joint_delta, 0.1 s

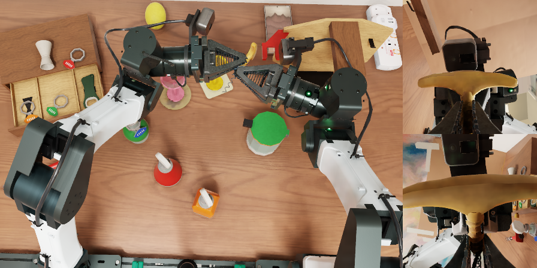R joints 0 90 46 47 -70 79, 374 -96 279, 36 93 1, 22 -7 -97, 10. L joints -24 116 75 54 65 -89, 400 -92 285, 2 -100 8, -23 8 97, 10. Camera 47 -26 869, 32 1 -95, 3 -100 0

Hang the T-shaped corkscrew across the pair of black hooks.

R500499500498500500490 L500500500500500499490
